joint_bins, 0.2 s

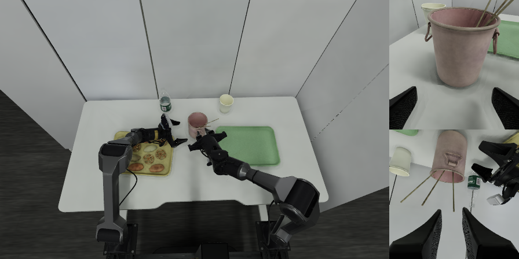R joints 51 96 -63 -74 31 -98, 368 -26 212, 82 22 -53, -34 93 -14, 26. L joints -7 136 -80 85 -55 -43, 472 70 42, 31 -86 -41, -94 -35 2, 100. Camera -96 30 1034, 50 -2 -86, -2 -100 2

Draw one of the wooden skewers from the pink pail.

128 128 127 128 128 128 66 128 128 128 128 128 128 255
